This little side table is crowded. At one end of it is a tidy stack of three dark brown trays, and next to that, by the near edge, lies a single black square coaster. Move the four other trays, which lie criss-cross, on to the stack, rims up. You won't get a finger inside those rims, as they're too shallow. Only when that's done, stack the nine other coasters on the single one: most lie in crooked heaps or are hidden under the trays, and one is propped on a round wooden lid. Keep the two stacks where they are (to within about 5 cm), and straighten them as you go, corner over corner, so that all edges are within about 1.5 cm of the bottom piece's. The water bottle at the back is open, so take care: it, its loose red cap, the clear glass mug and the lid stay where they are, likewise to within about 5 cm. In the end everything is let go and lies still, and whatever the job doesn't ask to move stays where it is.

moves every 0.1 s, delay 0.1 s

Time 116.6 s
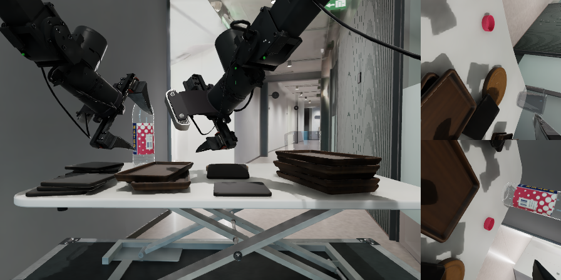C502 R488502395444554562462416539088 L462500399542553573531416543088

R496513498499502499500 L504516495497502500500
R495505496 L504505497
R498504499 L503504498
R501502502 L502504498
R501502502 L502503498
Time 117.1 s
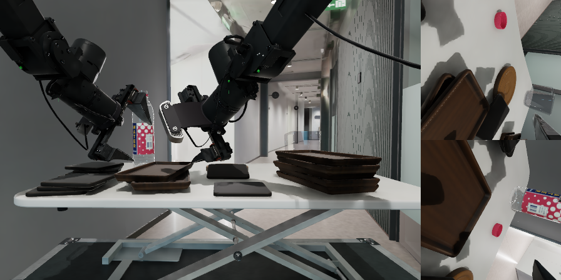C502 R487506394445555562462417540088 L462505398543555572532416545088

R501502502 L502503498
R501502502 L502503499
R501502502 L502503499
R501501502 L502503499
L501502499
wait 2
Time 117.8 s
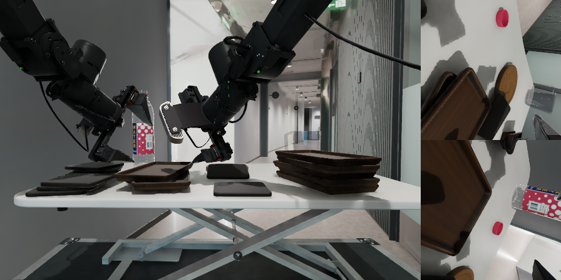C502 R487507395445555563462417540088 L462505397544555571532417545088

hold
R497504495498500499500 L500504497497500500500
R496508491496499498500 L501508494495500501500
R494512486494498496500 L501512491493500501500
R495515484492497496500 L500513490492500501500
R494511486494497497500 L501509492495500501500
R492506489497497498500 L504505495497501500500
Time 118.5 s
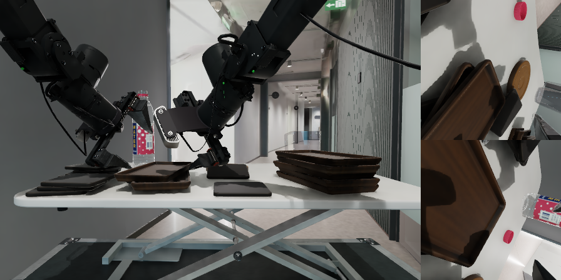C502 R485511391447561558458421545088 L463510394544561566534421551088

R488501489499497499500 L508501496
R486500488499496500500 L510500496499502500500
R488497492500496501500 L511498496499503499500
R487494492500495503500 L513497495499504497500
R485491492500495504500 L516495494499505495500
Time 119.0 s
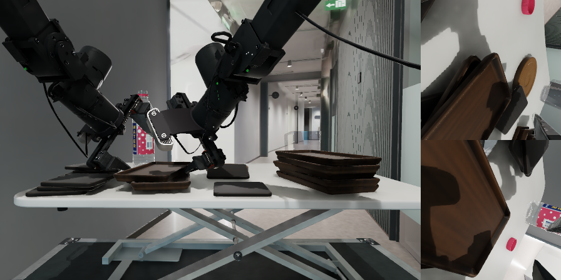C502 R483511388447562557457422545088 L464511393543563564535422552088

R482488492500494505500 L518494493499506495500
R482483491500494505500 L519489493499506495500
R482478491500494505500 L520484493499506494500
R486465491501493506500 L526470493499507494500
R490452491501493506500 L531456493500507493500
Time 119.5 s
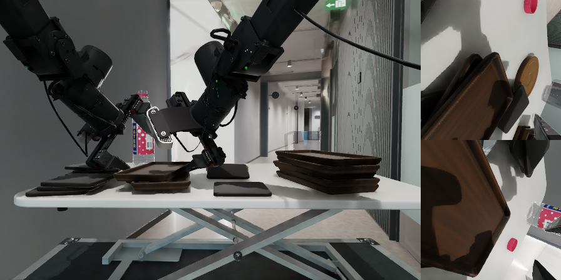C502 R483510388447564556456423546088 L464510392543565563536424554088

R506445492502493506500 L547448492501507493500
R519448490501492506500 L560450491501507493500
R532461489500491506500 L573462487500508493500
R536472489499490506500 L577471484500509493500
R538483490499489505500 L580480483501511493500
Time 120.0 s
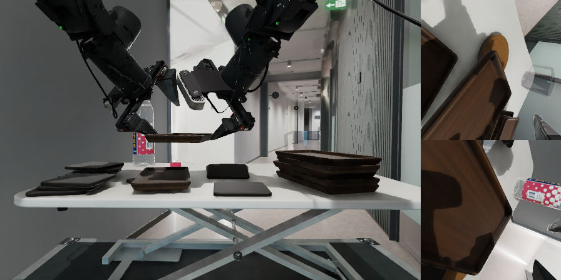C502 R499494389448563558457423547088 L481493392545562564536422551088

R538488490498488505500 L580485482501512493500
R538490491498487505500 L580486482502512492500
R538490491498487505500 L579486482503512492500
R537491490498487505500 L578486483504512492500
R537492490497488506500 L577485485504511492500
